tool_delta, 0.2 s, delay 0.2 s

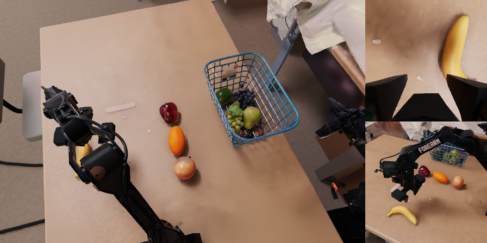R -301 765 319, 3 100 0, -99 3 -10, 63. Camera 842, 1 88 47, 100 -1 0

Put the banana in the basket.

R511553520496500502499
